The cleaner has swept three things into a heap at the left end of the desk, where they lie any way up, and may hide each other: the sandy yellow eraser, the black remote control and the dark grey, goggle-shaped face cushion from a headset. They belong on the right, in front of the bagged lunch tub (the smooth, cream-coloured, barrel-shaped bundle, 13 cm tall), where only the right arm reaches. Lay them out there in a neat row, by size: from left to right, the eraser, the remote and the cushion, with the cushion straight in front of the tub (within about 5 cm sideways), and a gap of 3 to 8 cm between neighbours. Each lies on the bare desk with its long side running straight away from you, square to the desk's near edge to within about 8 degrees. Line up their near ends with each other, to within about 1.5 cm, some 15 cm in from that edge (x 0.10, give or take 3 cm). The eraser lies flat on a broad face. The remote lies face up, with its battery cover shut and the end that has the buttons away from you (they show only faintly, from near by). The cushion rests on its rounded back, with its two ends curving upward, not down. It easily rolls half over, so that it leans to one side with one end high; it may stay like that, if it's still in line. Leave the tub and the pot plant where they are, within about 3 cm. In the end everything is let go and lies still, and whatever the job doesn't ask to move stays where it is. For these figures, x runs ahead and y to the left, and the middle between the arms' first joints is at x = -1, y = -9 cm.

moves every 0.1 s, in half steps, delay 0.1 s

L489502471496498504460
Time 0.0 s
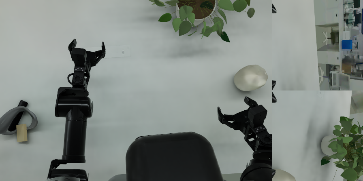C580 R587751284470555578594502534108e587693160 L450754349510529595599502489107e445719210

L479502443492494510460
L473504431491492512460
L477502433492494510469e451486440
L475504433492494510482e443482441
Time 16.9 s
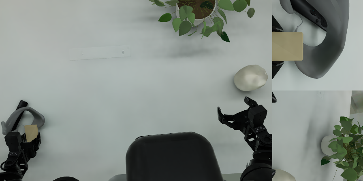C580 R587751284470555578594502534108e587693160 L382793249498579562600500502047e408684165

L500500500500500500460
L500500500500500500460
L500500500500500500460
hold
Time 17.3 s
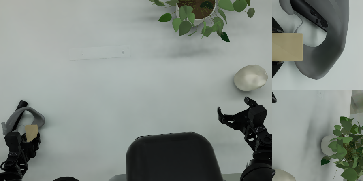C580 R587751284470555578594502534108e587693160 L382793249498579562600500502047e408684165

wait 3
L500490498
L500478496
L500468496
L498464496
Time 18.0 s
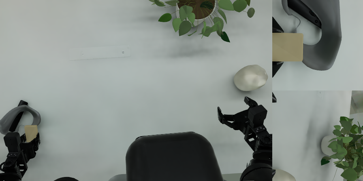C580 R587751284470555578594502534108e587693160 L382790249498579561600500503047e408680163

L500448494
L500434492
L518436499498510504490
L534446506496518506490
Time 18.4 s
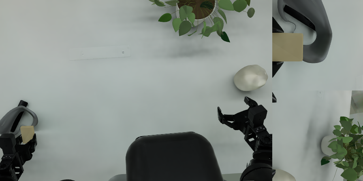C580 R587751284470555578594502534108e587693160 L384779248499579561600501500047e406673159

L553468517496524506490
L563488521496528508490
L569500523494530506490
L571504523494530506490
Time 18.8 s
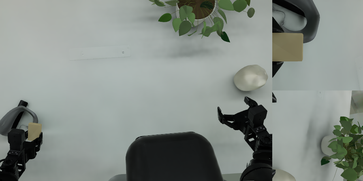C580 R587751284470555578594502534108e587693160 L395775252506582557598506481047e401667161

L569504525494530506490
L571502527494532506490
L571500531496532508490e478506537
L571502529496530506490e480510539
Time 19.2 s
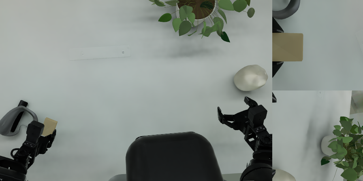C580 R587751284470555578594502534108e587693160 L407776256513585551592509462047e396666168

L573502529496530504490
L571502529496530506490
L571502529496530508490
L571500529496532506490
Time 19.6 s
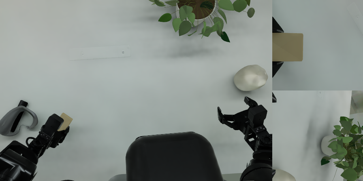C580 R587751284470555578594502534108e587693160 L422777261519588543580512441047e391668180

L571500531496532506490
L569502529496530506490
L573500531496530506490
L573498531496530506490
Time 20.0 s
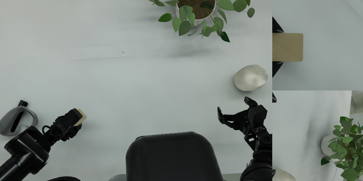C580 R587751284470555578594502534108e587693160 L435779266523591534563512424047e389673192

L574496534496530504490
L574498534496530504490
L574500534498530506490
L577500532496530506490
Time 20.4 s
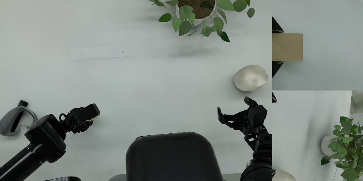C580 R587751284470555578594502534108e587693160 L449779271524594525544512411047e393684201

L577500530496530504490
L573500531496530504490
L569502529496530506490
L571502531496530506490
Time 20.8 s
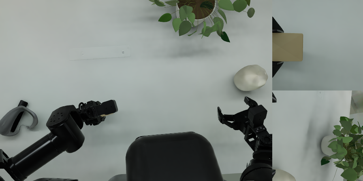C580 R587751284470555578594502534108e587693160 L463780276525596515523509403047e400693213

L569504527496530508490
L569502529496530508490
L569504529494530506490
L567506531496530506490
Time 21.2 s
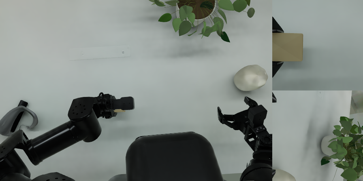C580 R587751284470555578594502534108e587693160 L475781280522597506504505400047e407697225

L563514529496530508490
L559518525496526506490
L537512518498516504490
L518522511500508502490
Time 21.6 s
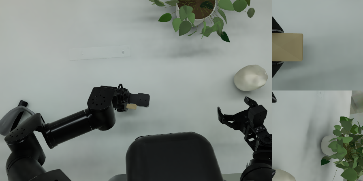C580 R587751284470555578594502534108e587693160 L487784285519598499485502401047e417700237

L512534507500506502490
L510534502
L510526502500504500490
L506520502
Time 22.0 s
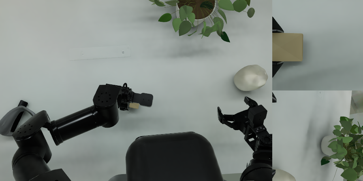C580 R587751284470555578594502534108e587693160 L490790287517599498481501402047e421702240

L504518498
L504516496
L504516496
L504516496
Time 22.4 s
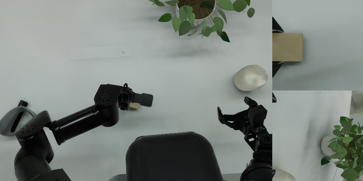C580 R587751284470555578594502534108e587693160 L490793287517599498480501402047e422703240

L504516496
L504510496
L504504498
L504502498
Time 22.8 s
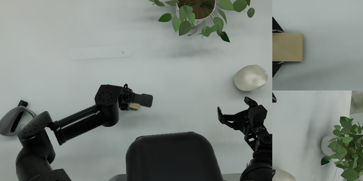C580 R587751284470555578594502534108e587693160 L489795287517599498480501402047e423703239

L504500498
L504500498
L504500498
L504500498
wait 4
L502500500500500500526
L500500500500500500526
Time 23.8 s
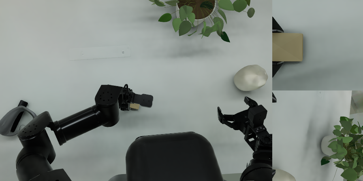C580 R587751284470555578594502534108e587693160 L490795287517598498480501402049e423703239

L500500500500500500522
L498500500500500500507
hold
hold
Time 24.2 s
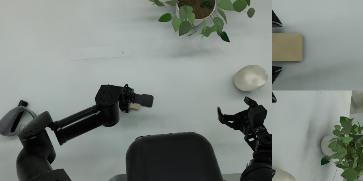C580 R587751284470555578594502534108e588693160 L490795287517598498480501402071e423703239

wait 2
R476508501498492498475 L496472500
R454514500496484494475 L494444500
R440516501494480494481e559488515 L480438501506490500477
R440514503494482494495e571488519 L466444498512482501477
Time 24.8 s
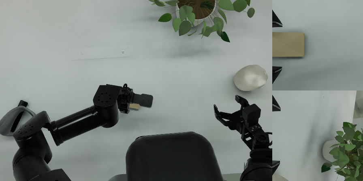C580 R581754285467558575591500541084e592693162 L488787286517599500483502401065e419701237

R436518497494480494500 L449468482514476501484
R436518495494480494500 L441486475516470501500
R440516501494480494500 L435496469516468501500
R440514503496480494500e534512536 L439496469518468501500
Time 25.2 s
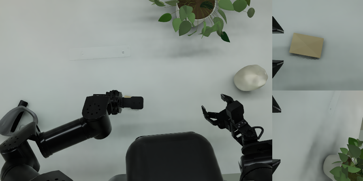C580 R569758284460563566585498553083e601693167 L476782283515598516504515401049e411700226

R438514503496480494500e532514538 L438496467516466501500
R438514501494480494500 L438496465514466501500
R440512505496480494500 L435496469516466501500
R440512505496480494500 L435498469516466501500
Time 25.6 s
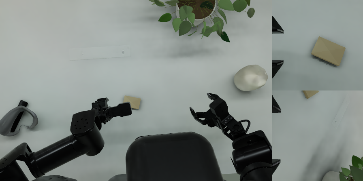C580 R557761284455568558576496565083e606696174 L463781279508594532527529408049e406699210

R440514503496480494500 L434498467516466501500
R438514503496480496500 L432498467516466503500
R440516501494480494500 L432498467516466501500
R442516503496482494500 L436498467516466501500
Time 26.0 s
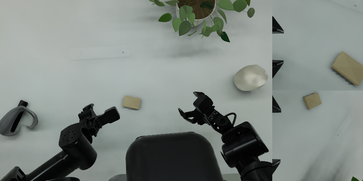C580 R546765284451572548567495575083e608701183 L449780274498589546547541422049e406697192

R440514505496482494500 L434498467516466501500
R440516501494480494500 L436498467516466501500
R440512505496480494500 L432498467516466501500
R442514505496480494500 L434498467516466501500
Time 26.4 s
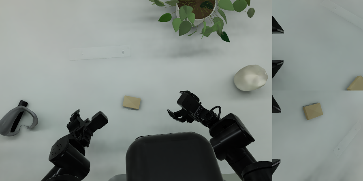C580 R534768284449576539556495583083e607706195 L436778269485582556564551442049e411695175

R440514503496480494500 L430500467516464501500
R442514503496480494500 L430500467516464501500
R440514503496480494500 L428500467516466503500
R442514505496482492500 L430500467516466503500
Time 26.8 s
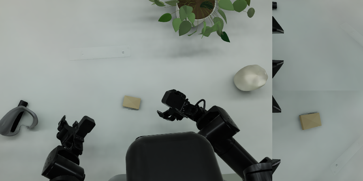C580 R523772283447580529544496590083e604710206 L422777264470574561575558467049e420692162

R440514505496482494500 L430500467516466501500
R440512505496480494500 L430500467516466501500
R466508504498488496500 L455500476508478502500
R468506504498490496500 L463502480508482500500
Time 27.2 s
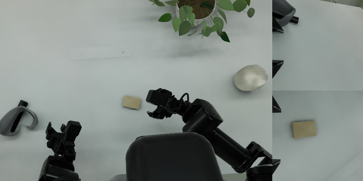C580 R512774284448583520533497594083e598713217 L410776258457567561579561489049e429692155

R466510500496488496500 L459498484512478501500
R462506504498488496500 L457502478510478502500
R480504505500494498500 L477502487504488500500
R482504503500494498500 L481502487504490500500
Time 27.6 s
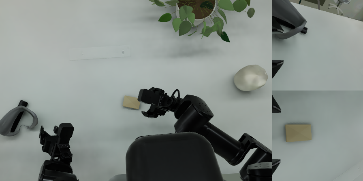C580 R507776284449585515526499596083e595714223 L403776256449562559579561503049e434692153

R482506501498494498500 L479500489506490500500
R480504501500494498500 L481504487504490500500
R486504501 L482502489502490500500
R488502499498496498500 L486502491502492500500e490498502
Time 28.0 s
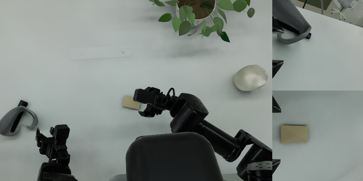C580 R503777284450585513523499597083e592715226 L400775254445560558578561511049e436692152

R490502502 L486500495504494500500e484496503
R490502504500496498500 L488500495504496500500
R490504502 L488502491502494500500
R490502502500496500500 L490502494502494500500
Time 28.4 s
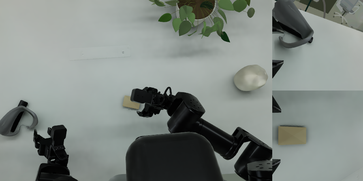C580 R502778284450586511521500598083e591715228 L397775253443558558578561515049e435692153

R494500502 L494502496
Le490498504
Le490498504
hold
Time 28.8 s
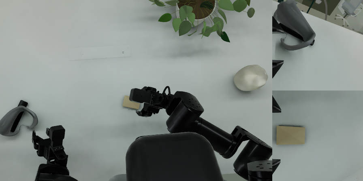C580 R501778284450586510520500598083e590715229 L396775253441558557577561518049e435692153

L502504498
L502504498
hold
hold
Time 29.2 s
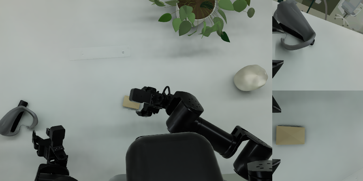C580 R501778284450586510520500598083e590715229 L396775253442558557577561517049e434692153

hold
R486526501 L487514519500498494500
R474550503 L476526535502496490500
R474554501498502498500 L468522541504496494500
R488530501 L481510525
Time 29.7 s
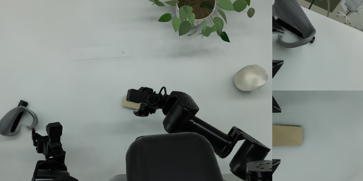C580 R497786284450586510520500598083e586716229 L393780257444561556580557519049e433695156

R488522503 L483510519
R488526505 L483514519
R486526503 L483514519e481510521
R490522504 L487512517e481506517
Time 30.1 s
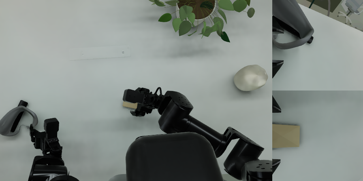C580 R495790285451586510520500598083e583717230 L391782260443560556580557520049e432698160

R494514502e499498512 L489506512
R496512502e501496514 L494504510
R498512504 L494504508
R496512502 L494506510
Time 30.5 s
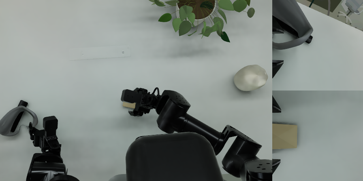C580 R493793285451586510520500598083e581716231 L389784262443560556580557520049e430699162

R494510502 L494506510
R494510504 L494504510
R496510502 L494504510
R496506500e503496512 L496502506
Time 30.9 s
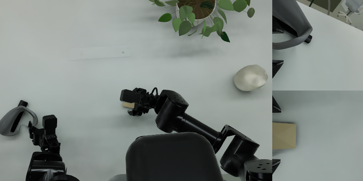C580 R491795286451586510520500598083e580716232 L388785263443560556580557520049e430700164

R500502500500500500460e507496512 L498500504500500500460
R506502504502500498460 L498500504500500500460
R504502502502500500460 L498498504500500500462
R502502500500500500460 L500498502500500500480
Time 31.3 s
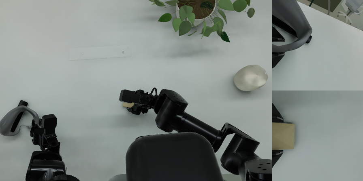C580 R491795286450586511520499598048e580716233 L387785263443560556580557520015e429700164

R502502500500500500460 L500498502500500500486
R502502498500502500460 L500498502500500500487
R502502498500502500460 L500500502500500500487
L500500502
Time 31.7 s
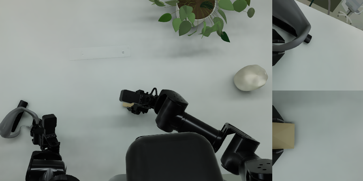C580 R491795286450586511520499598048e580716233 L387785264443560556580557520013e429700164

hold
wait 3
R504466498 L500456498
R506430498 L500412498
R514430499502508502490 L518410503500512500490
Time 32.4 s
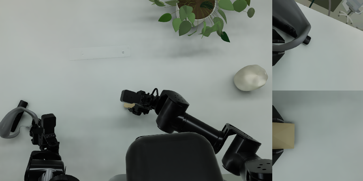C580 R493790284451587510521501598048e582716231 L388777264443561556580556520013e428697162

R528448497504516502490 L536434500498522500490
R545474486502522500490 L554464493494530500490
R547484484502524502490 L566480493494534500490
R551490482500524502490 L574494494492536498490
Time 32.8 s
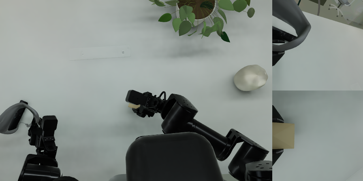C580 R501783282453586518535499594048e588716224 L397768264456562564582557502013e422688157

R553494482500524500490 L576500492492538498490
R551494482500524502490 L576500494492538498490
R551494480500524502490 L576504492492538498490
R555494481500524500490 L576500494492538498490
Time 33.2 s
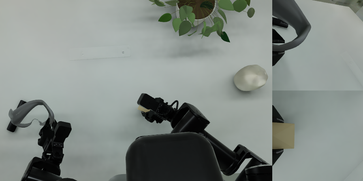C580 R512783278457586526551500586048e592716211 L413768264475566571580555477013e414680157

R553494480500524500490 L574502492492538498490
R553496482502524502490 L576500494494538498490
R551496482502524502490 L574502492492538498490
R553496480500526500490 L576500494492538498490
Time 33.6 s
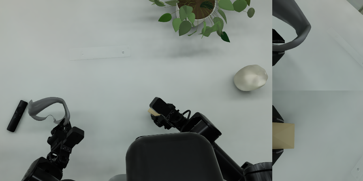C580 R523783273462587533565499576048e594713197 L428768263496571571571552452013e405675161

R551494482500526502490 L576498496494536498490e471490531
R551494482500524502490e509476442 L578498496494536498490e472494533
R555494483502524500490e509474446 L576498498494538498490
R555492485502524500490 L574498498494538498490
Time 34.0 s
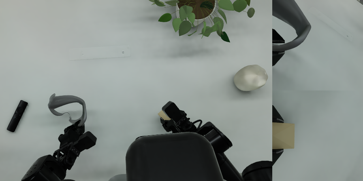C580 R533783270468587538576500565048e594709186 L441768261513574566558549435013e399673168

R555494483500526502490 L576496498494538498490
R553494484502526502490 L576496500494538498490
R555496483502524500490 L574496500494538498490
R555496481500524500490 L574496500494536498490
